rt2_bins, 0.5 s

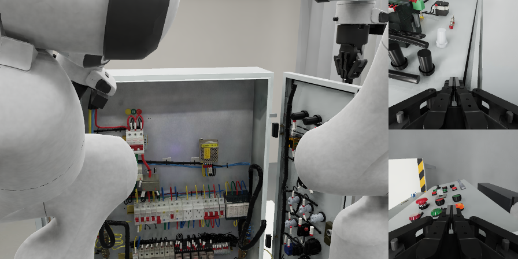R 398 -414 393, 0 0 -100, -100 2 0, 1. L 300 336 323, 13 54 -83, -97 -9 -21, 1. Camera -502 107 547, 95 -13 -27, -13 -99 0

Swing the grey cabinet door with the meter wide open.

0 129 128 128 128 127 128 255 129 141 131 129 136 126 255
